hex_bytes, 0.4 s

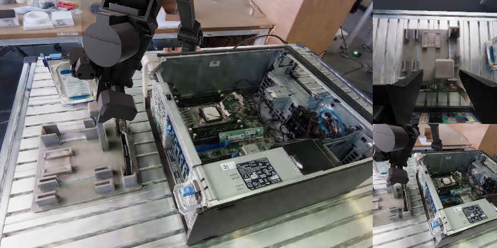R -140 345 354, -43 89 -14, -32 0 95, 60. Camera 487, 8 72 68, 99 -11 0

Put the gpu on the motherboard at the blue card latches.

6DC96B6BB9276CA8484B3
